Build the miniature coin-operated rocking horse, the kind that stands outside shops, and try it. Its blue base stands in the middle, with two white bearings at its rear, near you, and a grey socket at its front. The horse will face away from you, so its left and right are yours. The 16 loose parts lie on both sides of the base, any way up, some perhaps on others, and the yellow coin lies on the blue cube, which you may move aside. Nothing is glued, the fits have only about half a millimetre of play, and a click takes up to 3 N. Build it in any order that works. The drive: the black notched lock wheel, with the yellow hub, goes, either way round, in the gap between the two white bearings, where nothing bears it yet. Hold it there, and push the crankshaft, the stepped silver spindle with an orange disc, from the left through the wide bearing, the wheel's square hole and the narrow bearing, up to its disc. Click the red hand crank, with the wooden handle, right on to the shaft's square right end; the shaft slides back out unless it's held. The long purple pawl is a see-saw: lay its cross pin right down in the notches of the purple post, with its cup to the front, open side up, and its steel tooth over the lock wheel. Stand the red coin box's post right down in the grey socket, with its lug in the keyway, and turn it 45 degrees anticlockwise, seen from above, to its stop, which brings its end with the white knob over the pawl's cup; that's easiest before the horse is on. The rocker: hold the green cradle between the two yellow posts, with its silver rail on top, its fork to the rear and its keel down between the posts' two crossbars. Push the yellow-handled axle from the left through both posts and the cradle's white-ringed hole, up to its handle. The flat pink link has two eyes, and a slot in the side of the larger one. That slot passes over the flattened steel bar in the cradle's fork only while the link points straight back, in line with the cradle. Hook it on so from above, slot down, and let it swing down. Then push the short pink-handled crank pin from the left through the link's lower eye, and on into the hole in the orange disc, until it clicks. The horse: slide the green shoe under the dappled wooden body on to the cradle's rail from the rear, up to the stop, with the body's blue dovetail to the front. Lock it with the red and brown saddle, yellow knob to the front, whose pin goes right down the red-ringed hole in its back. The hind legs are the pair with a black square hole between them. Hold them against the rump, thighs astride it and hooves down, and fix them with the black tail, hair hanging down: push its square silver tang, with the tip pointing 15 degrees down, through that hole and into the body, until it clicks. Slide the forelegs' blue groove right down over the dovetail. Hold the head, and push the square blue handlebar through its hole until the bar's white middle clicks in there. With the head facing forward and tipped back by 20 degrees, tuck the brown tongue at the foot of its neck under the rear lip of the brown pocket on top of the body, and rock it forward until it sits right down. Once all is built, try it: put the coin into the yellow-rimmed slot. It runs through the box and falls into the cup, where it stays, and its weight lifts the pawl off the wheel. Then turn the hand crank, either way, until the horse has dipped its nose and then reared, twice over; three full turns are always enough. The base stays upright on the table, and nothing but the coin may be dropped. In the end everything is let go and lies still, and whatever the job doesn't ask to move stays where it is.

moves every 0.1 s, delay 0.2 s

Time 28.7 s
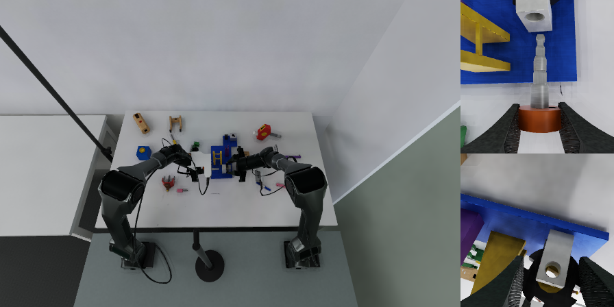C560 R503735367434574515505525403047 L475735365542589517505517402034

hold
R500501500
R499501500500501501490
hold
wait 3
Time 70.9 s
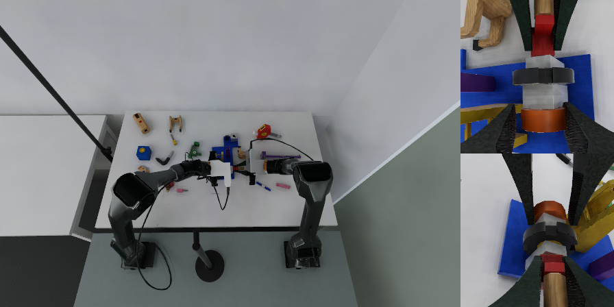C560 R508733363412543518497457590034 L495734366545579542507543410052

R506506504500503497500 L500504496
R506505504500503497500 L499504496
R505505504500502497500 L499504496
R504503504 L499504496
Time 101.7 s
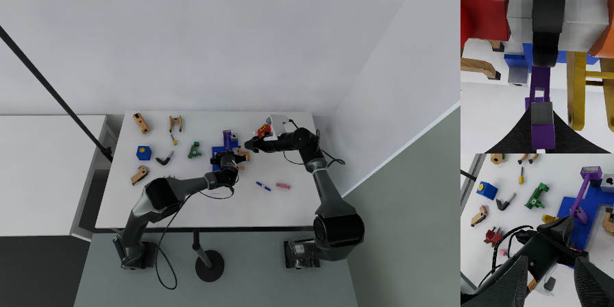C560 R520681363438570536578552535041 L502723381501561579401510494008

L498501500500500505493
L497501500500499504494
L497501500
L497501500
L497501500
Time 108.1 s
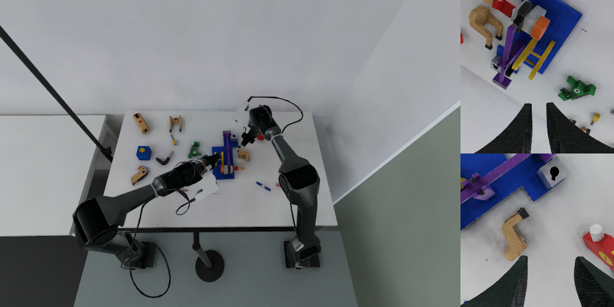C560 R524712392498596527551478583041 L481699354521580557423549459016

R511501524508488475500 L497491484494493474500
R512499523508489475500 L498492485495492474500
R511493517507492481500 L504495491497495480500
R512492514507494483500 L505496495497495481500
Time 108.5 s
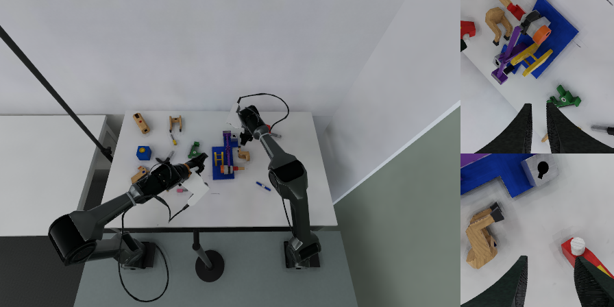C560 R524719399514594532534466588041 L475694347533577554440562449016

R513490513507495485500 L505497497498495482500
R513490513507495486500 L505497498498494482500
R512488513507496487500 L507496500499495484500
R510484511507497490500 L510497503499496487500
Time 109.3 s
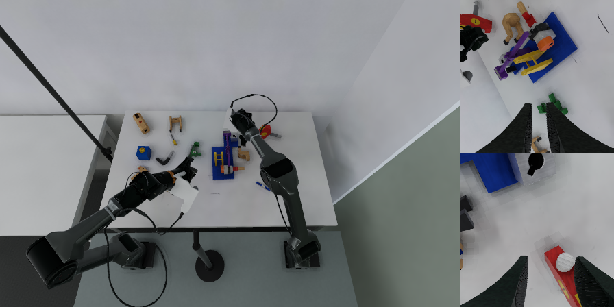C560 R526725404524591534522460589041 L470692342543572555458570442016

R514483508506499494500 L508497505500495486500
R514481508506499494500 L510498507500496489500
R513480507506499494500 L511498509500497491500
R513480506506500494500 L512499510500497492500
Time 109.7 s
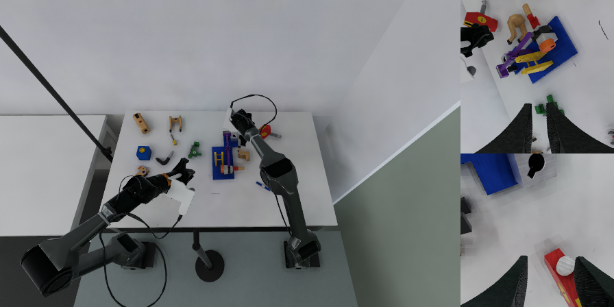C560 R526726404524591534521460589041 L469692340546569555464572440016

R513479506506500494500 L512499510500497492500
R513478506506500494500 L512499510500497492500
R513478506506499494500 L512499510500497492500
R511479505506499495500 L510500509500498494500
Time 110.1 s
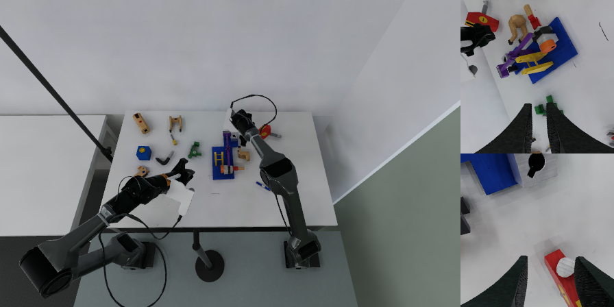C560 R526727405525590534521460589041 L469691340547568556466572440016

R509483503505500496500 L508500508501498496500
R506490502503500498500 L505500505
R503497501 L503499503
hold
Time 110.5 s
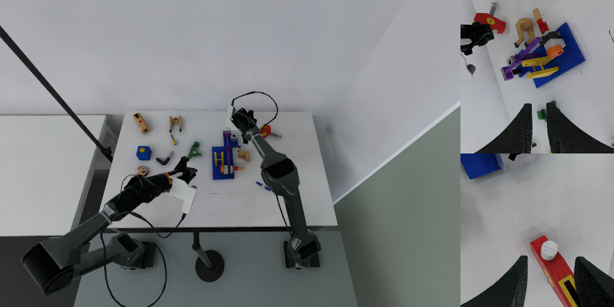C560 R529721406528587539518455587041 L471691342549566557472574439016

hold
hold
hold
hold
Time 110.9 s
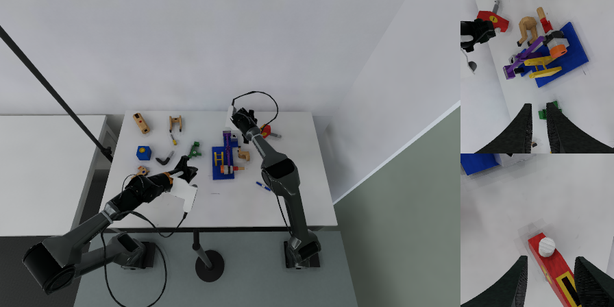C560 R529721406528587539518455587041 L471691342549566557472574439016

R502509504
R504517507
R504520509
R505523508
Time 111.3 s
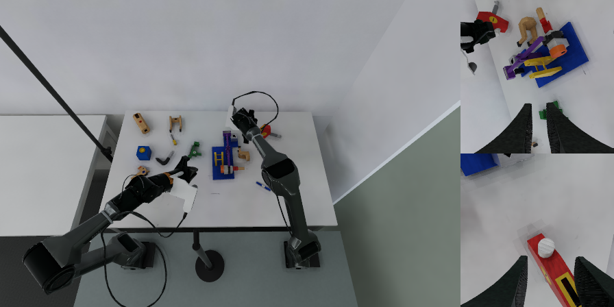C560 R529722407528587540518454587041 L471691342549566557471574440016

R504521507
R503518506
R502515504
R501513504
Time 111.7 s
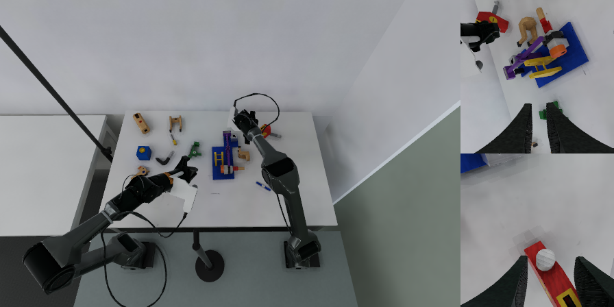C560 R531728409528587540519454587041 L471691342549566557471574440016

R502512504
R502513504
R502512504
R501509503
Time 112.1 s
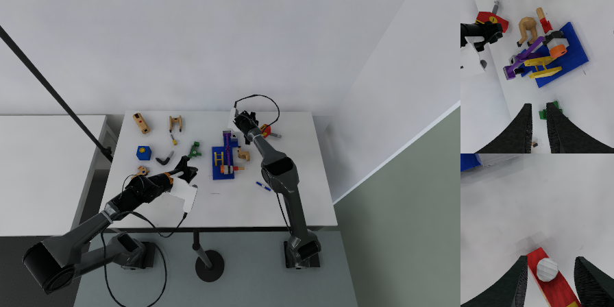C560 R532731410528587540519454587041 L471691342549566557471574440016

R500506502
R499503501
R499503501
R499502501
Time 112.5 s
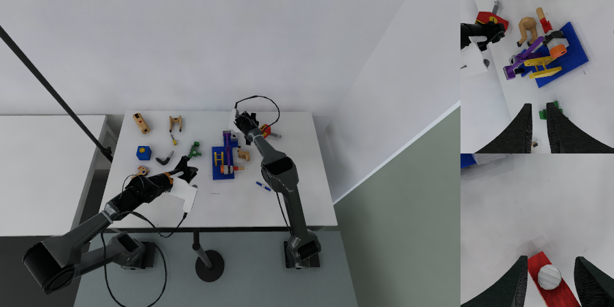C560 R532732411528587539518455587041 L471691342549566557471574440016

hold
hold
hold
hold
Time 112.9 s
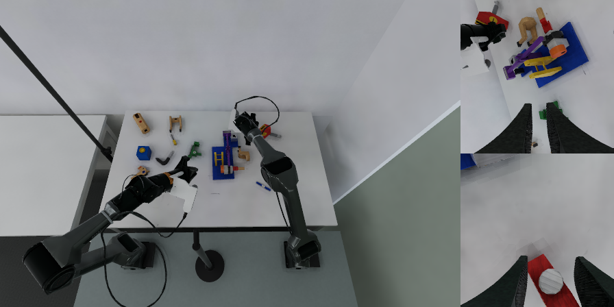C560 R532733411528587539518455587041 L471691342549566557471574440016

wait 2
R500500499499499499460
R500500499499499499460
R500501499499499499474
R501501498499500500485
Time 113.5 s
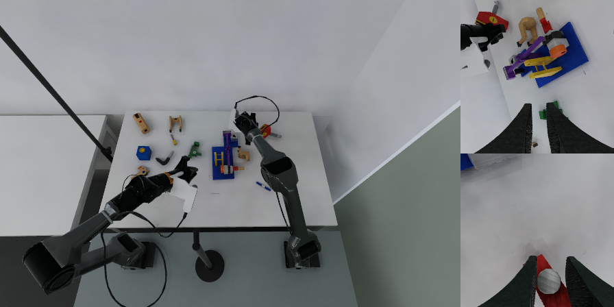C560 R532733412528587540518454587017 L471691342549566557471574440016

R501501498499500500485
R501501499499500500485
R500501499
R500500499
R500500499
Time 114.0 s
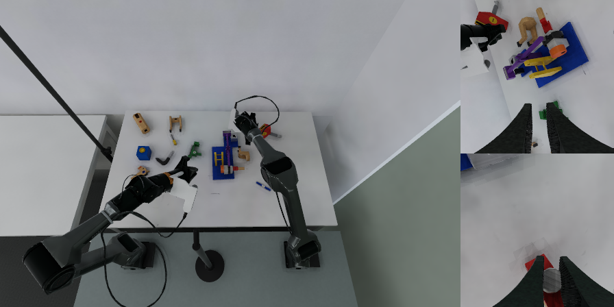C560 R532733411528587540518455587017 L471691342549566557471574440016

hold
hold
hold
R500490499 L509497507496500498532
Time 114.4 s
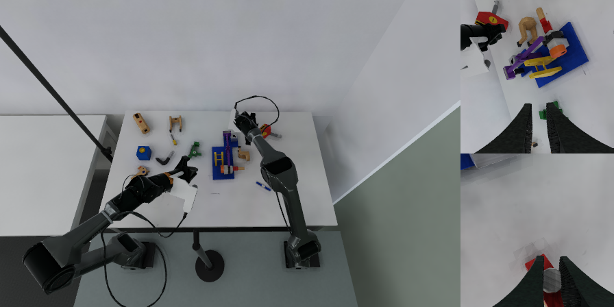C560 R532733411528587539518455587017 L471691342549566557471574440016

R500479498 L519495515492499495532
R500471498500499501490 L528494522489499493519
R500465499500499503490 L531495524487499491500
R500464499501499505490 L530495523488500492500
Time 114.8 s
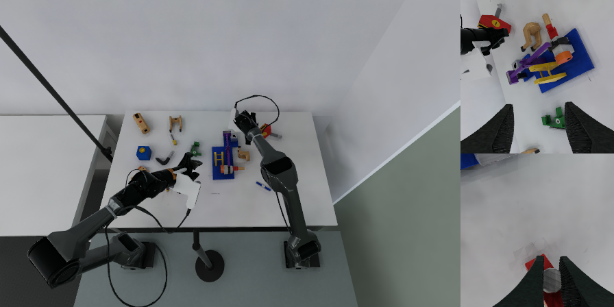C560 R532730410529588537518457588017 L477689346552566554474572436047

R500467497501498509490 L530495522488501491500
R500471496501497513490 L531495523487501490500
R499475496501497515490 L530495521487502489500
R498476495502497518490 L531494521487503487500
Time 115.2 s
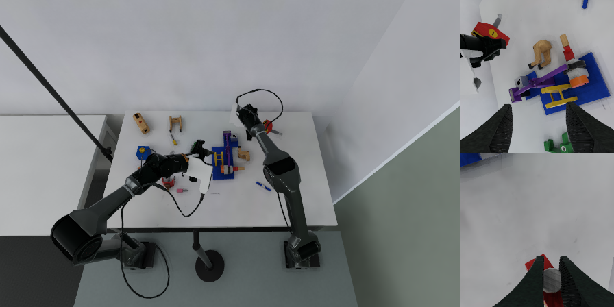C560 R532721409521591536521460589017 L488689355557568546481565427047

R496475496503497519490 L532493520487504486500
R494477497504497518490 L528492516489504487500
R493473496505498519490 L529490516489505486500
R493469493505499522490 L531488516488506484500
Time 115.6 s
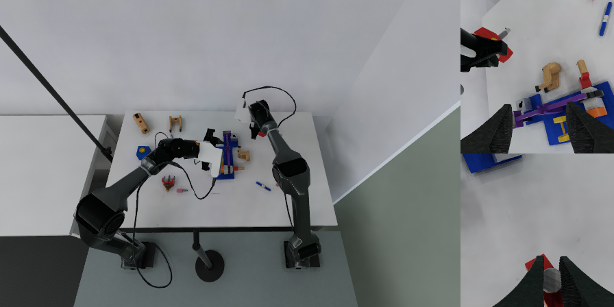C560 R533715406505594535526465590017 L499690365566566537487557419047

R493473496505499518490 L524487510490506486500
R493468494506500521490 L524485509489506483500
R492464491506500523490 L526481510489507481500
R492458488507500526490 L526477512488507478500
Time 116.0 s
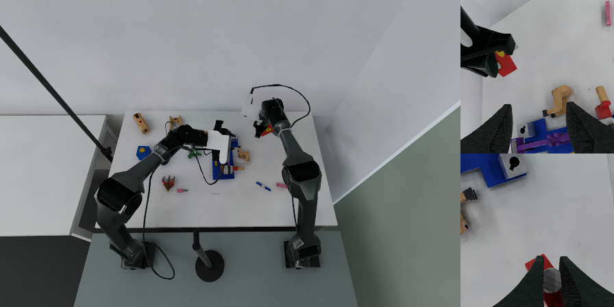C560 R534707403489592536531468590017 L507692373574561529492550414047

R492453488508501527490 L525475511488507477500
R491463493507501521490 L517473502491507481500
R490464492507501521490 L515470499492507481500
R490462490507501522490 L514467498492508479500
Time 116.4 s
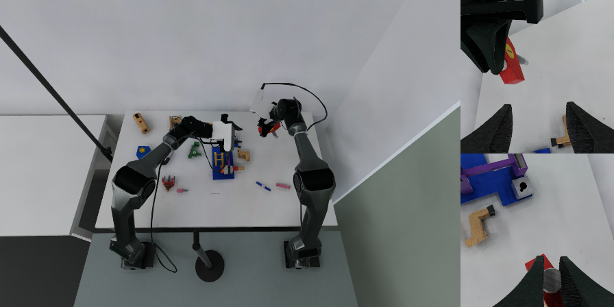C560 R535694397469586540538473588017 L515694383583551522499540408047

R490466492506501521490 L513465496493508480500
R490464494507502521490 L511463498493508478500
R490467495506502519490 L510460498493509477500
R490472496505502518490 L509458496494509478500
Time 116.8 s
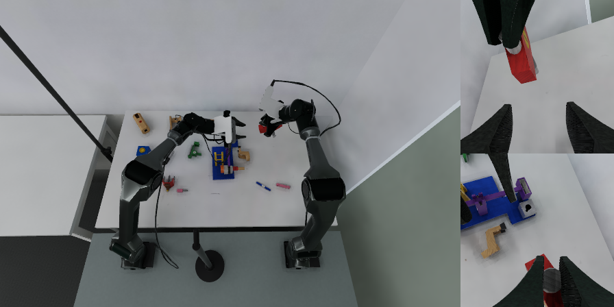C560 R535685392457579544541474587017 L518695388589542518504532405047

R490477499505502515490 L510457494496509479500
R490482501503502514490 L511455492497509480500
R490485503503502512490 L511454490498509480500
R491487504502502512490 L509453488498509482500
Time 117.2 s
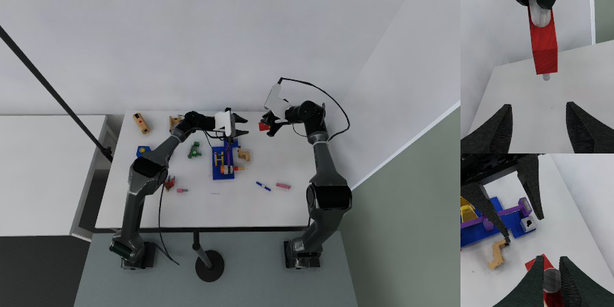C560 R534678389450573547543474586017 L522696394594531515508525403047

R491490505502502511490 L508453484499509485500
R491493506501502510490 L508453480500509487500
R490494507501502509490 L509453478501509488500
R490494508501502509490 L510453476502509489500
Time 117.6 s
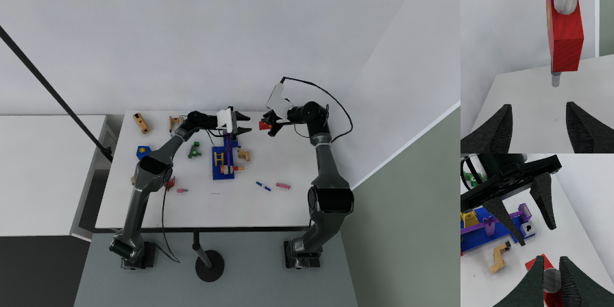C560 R535676388448571548544474586017 L524697397595526515510521403047

R490494507501502509490 L510453476502509489500
R490494507501502509490 L508453476502509489500
R492495507500502508490 L505453477502508489500
R494497507500502506490 L503453477502508490500
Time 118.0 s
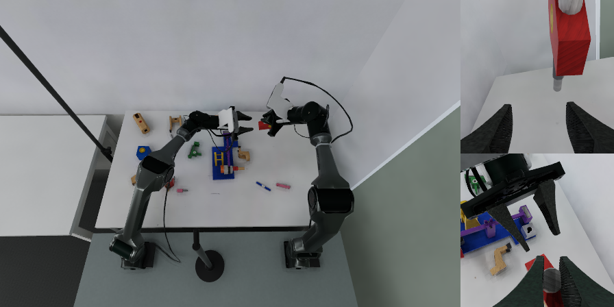C560 R534676388446569548545475586017 L526697397596525514509521403047

R496499505500502504490 L502452477502508490500
R498500503 L502452477502508490500
L502452477502508490500
L502456478502507490500
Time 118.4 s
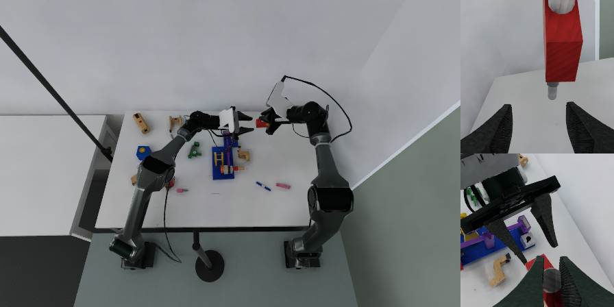C560 R532675390444566550548476585017 L526697397596525514509520402047

L501464482502506492500
L501479487501505495500
L501494493500503499500
L500502497
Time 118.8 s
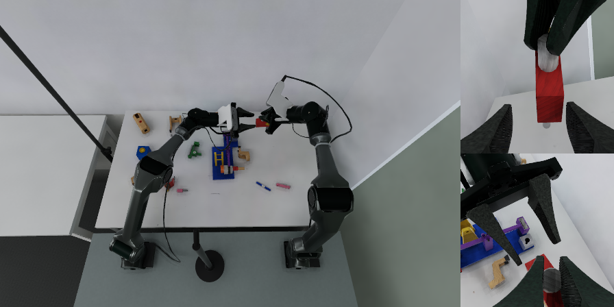C560 R532675390444566550548477585017 L527685393598516510506522403047

L500502500
L500502500
L500502500
L500502500
L500502500
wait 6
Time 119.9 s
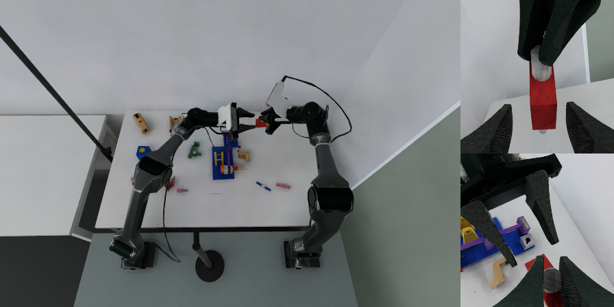C560 R532675390444566550548477585017 L527685392598516508505521402047

L510503500
L518505500
L521506501499500500500
L520509503
L516509505
L512507507
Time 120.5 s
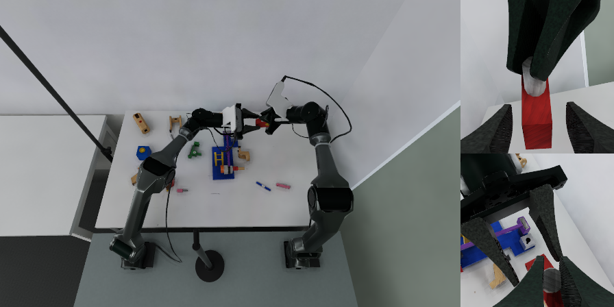C560 R532675390444566550548477585017 L533686391599516506503521402047

L509505506
L508504506
L508503506
L509503507
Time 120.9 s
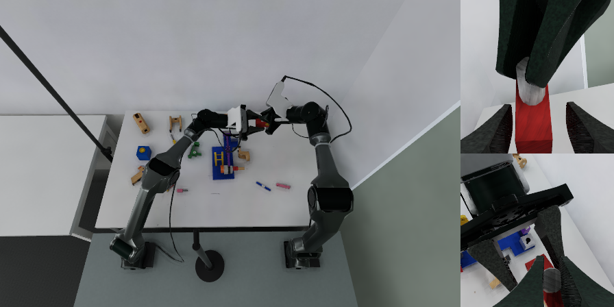C560 R532675390444566550548477585017 L536687391598516506503520402047

L509503507
L506503506
L503502506
L500501506
